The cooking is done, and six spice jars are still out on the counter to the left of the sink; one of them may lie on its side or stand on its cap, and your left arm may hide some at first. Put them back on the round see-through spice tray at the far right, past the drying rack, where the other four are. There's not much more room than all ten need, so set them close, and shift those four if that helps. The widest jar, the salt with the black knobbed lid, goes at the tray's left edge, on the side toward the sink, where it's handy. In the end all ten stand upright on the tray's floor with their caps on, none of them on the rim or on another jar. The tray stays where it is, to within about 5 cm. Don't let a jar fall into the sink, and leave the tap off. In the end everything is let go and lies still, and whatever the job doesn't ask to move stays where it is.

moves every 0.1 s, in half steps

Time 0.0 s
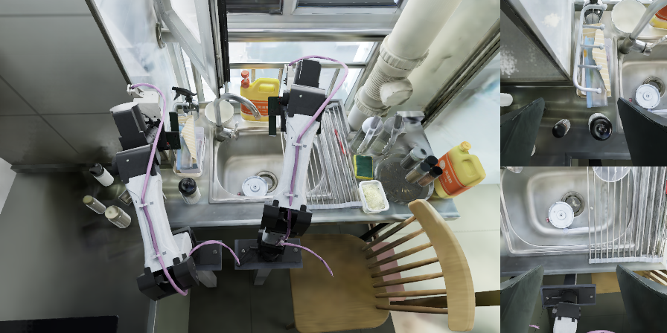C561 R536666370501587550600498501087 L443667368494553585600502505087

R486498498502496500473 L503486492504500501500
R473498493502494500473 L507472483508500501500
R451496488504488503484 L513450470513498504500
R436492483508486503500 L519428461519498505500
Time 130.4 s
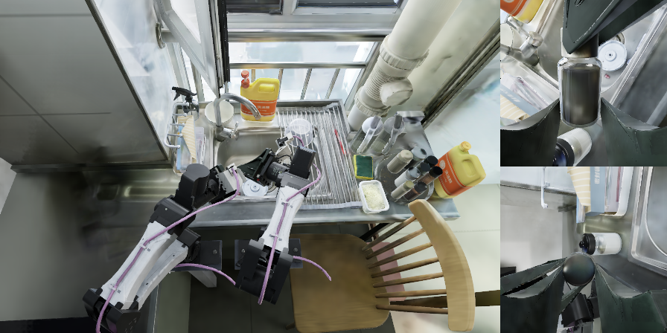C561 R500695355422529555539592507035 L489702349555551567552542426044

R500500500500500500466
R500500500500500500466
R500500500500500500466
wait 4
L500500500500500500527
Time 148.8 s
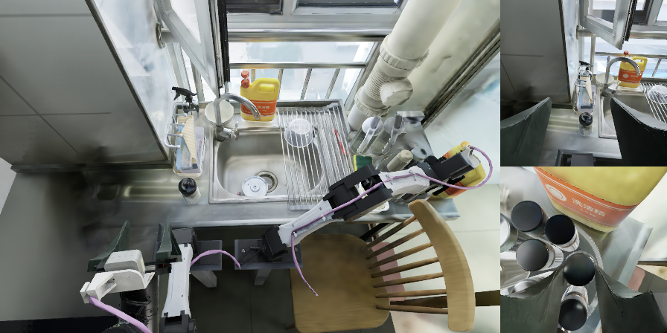C561 R668715356570559539548501413035 L459627292487481597599500513070

R494520497
R496516497
R498514498
R500516498
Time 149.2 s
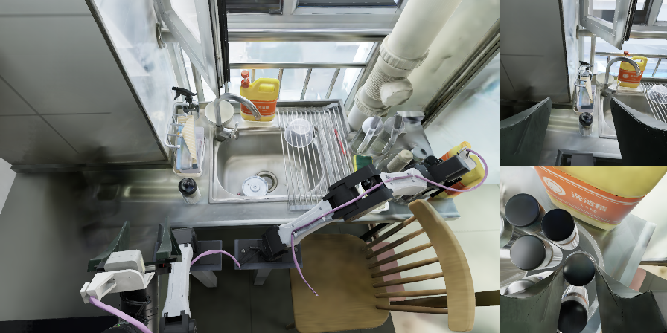C561 R668717356571559540548501413035 L459627292487481597599500513070

R500512498
R500516498
R500522498
R502526500
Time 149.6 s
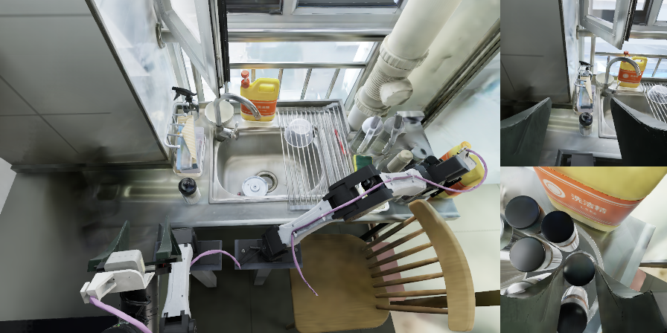C561 R668717356572557540548500413035 L459627292487481597599500513070

R502528498
R502528498
R500528500
R500528498
R500528498
R500528498
R500528498
R500528498
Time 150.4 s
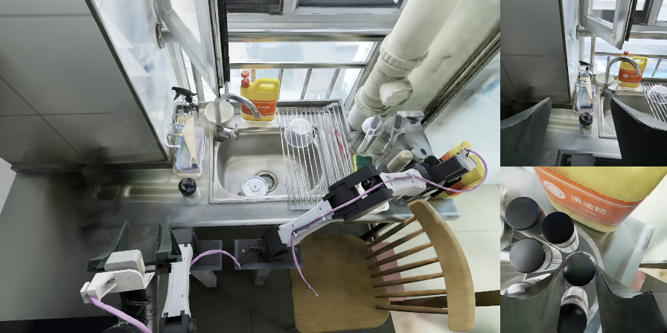C561 R669717357572557540549500413035 L459627292487481597599500513070

R500528498
R500524498
R498518498
R498516498
R498516498
R498516498
R498516500
R498516500
R498514498
R498514500
R498514500
R498514500
R498514500
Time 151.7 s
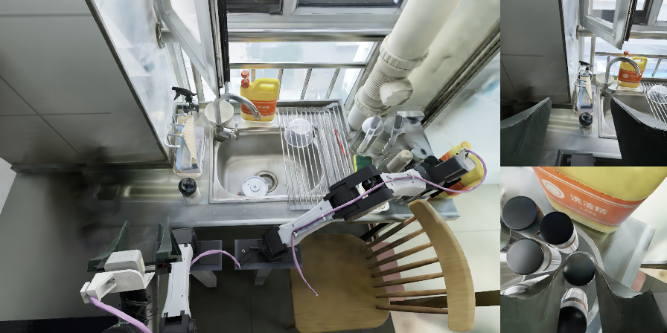C561 R669718357572557540549500413035 L459627292487481597599500513070

R498512500
R498512500
R498512500
R496512499
R496512499
R496512499
R496512499
R496512497499498504514
R496512499499498504507
R496512497499500504506
R498492498
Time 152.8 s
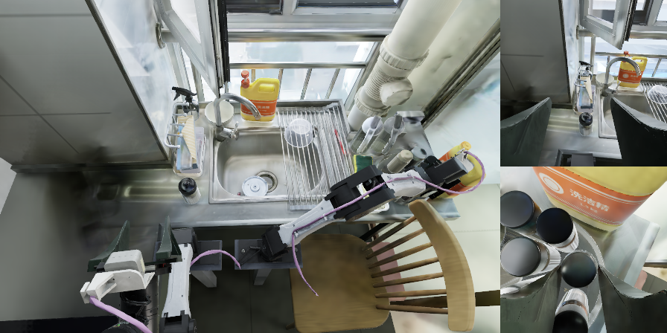C561 R669721357571558540549500413043 L459627292487481597599500513070

R499492496
R499492496
R498492498
R502470500503500494500
R508448501504500490500
R502426498503500492500
R498400498504500490500
R490378498504498489500
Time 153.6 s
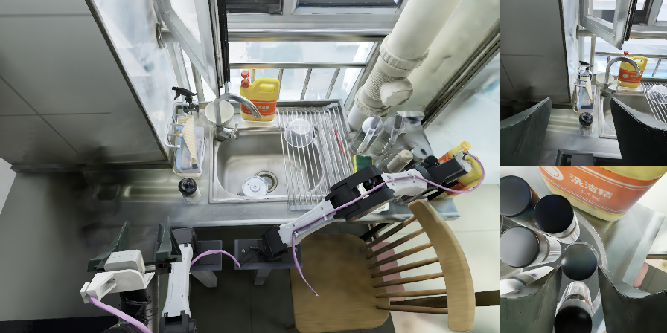C561 R666723356566565538549502413043 L459627292487481597599500513070

R490346500507496481500
R501340504508496475500
R514342511511496469500
R518358511512496467500
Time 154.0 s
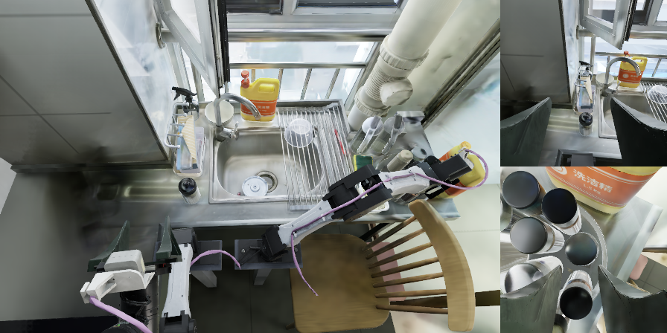C561 R664718355565566538549502413042 L459627292487481597599500513070

R484372510510492475500
R454374510508486479500
R428374508507480481500
R447384511507482481500
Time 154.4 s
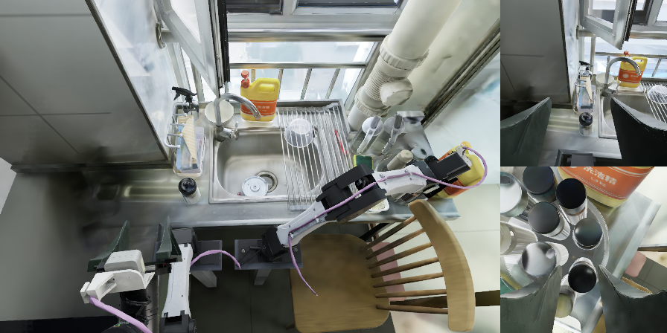C561 R657712354563566540553501415042 L459627292487481597599500513070

R442398521509480481500
R429416525507476483500
R414420526507474483500
R414408528509472481500
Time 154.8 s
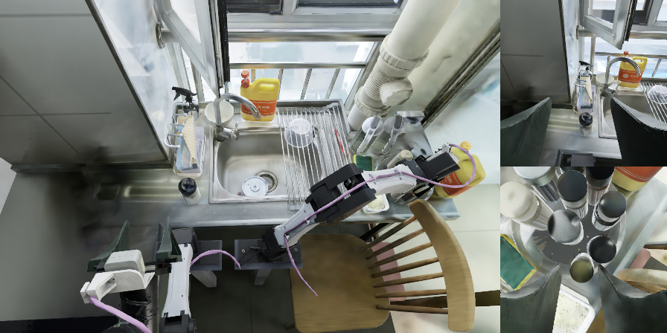C561 R645711354558568545560502420042 L459627292487481597599500513070

R414404526510472479500
R419408525510472479500
R415416524509472481500
R411422523509470483500
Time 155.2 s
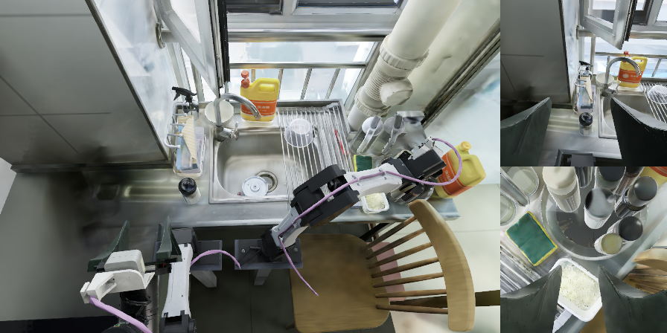C561 R631706356553567552569502428042 L459627292487481597599500513070

R411426523509472483500
R411426523509472483500
R409428523509472483500
R411430522509472483500
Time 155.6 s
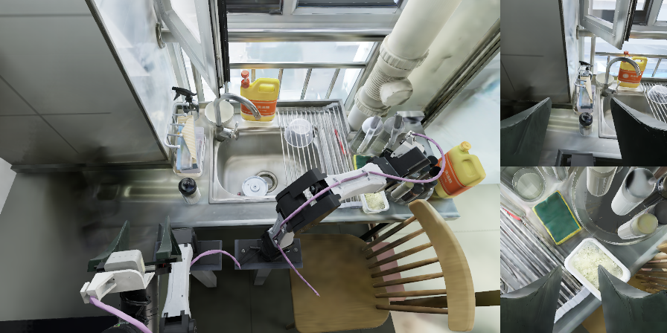C561 R617704358545568558577502436042 L459627292487481597599500513070

R411432522509472483500
R409436521509472483500
R412438520509472485500
R410440519511472486500
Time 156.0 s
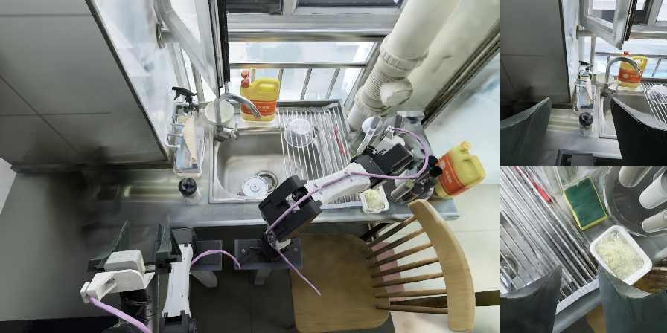C561 R603701359538568562584502446042 L459627292487481597599500513070

R410440517511472486500
R410444517511474486500
R412444518511474486500
R410448517510474488500
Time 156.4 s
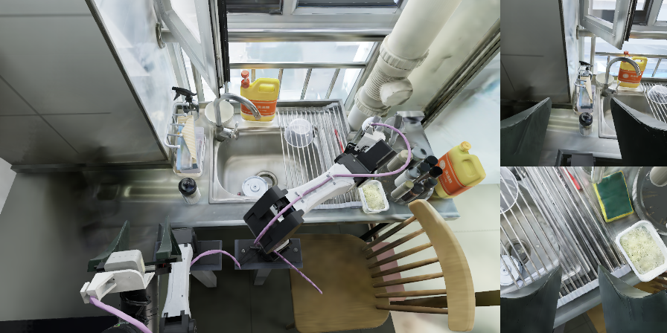C561 R588699361530569566590502457042 L459627292487481597599500513070

R412450516512474488500
R410450515512474488500
R408452515512474488500
R410452515512476490500
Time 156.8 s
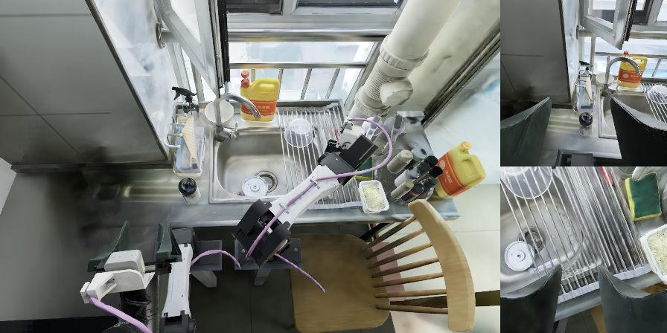C561 R573697362520569569595502470042 L459627292487481597599500513070

R413454512512476490500
R413458510512478490500
R415460508512480492500
R416460506512482492500
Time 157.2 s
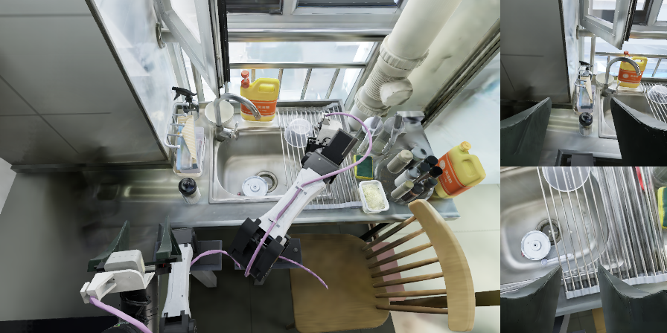C561 R558694364510569572599502485042 L459627292487481597599500513070

R418462506509484493500
R420464505509486493500
R420464503511486494500
R421464501511488496500
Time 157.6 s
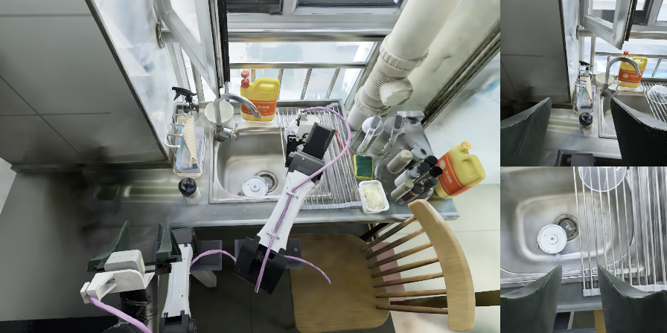C561 R543693366500570572600502499042 L459627292487481597599500513070

R423466499511488496500
R425468498511488498500
R424468495512488498500
R426468496512488498500
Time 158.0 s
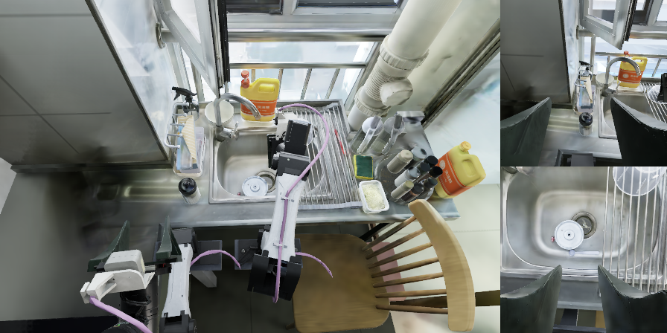C561 R529692366490571570599501512042 L459627292487481597599500513070

R424470493512488498500
R425472489512488500500
R427472490512488500500
R429474486514488502500
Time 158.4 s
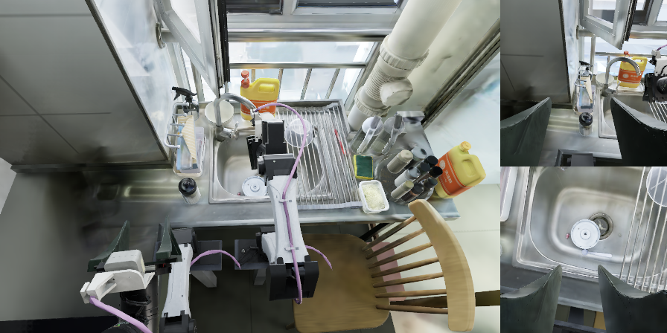C561 R514692364482572567597501526042 L459627292487481597599500513070

R428478484514488502500
R430480484513488504500
R430480484513488504500
R428482484513486506500
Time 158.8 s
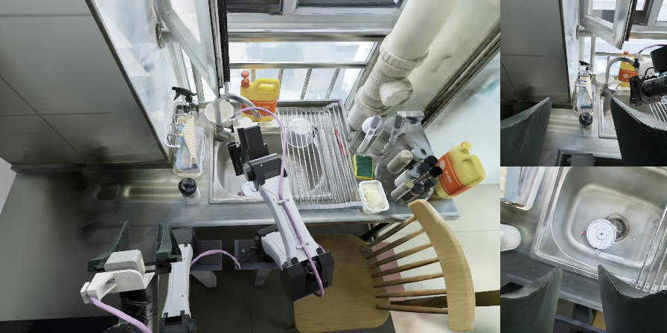C561 R501694360473573563592500539042 L459627292487481597599500513070

R429484486513486506500
R430490484511486506500
R428492484511486506500
R428492484511486508500
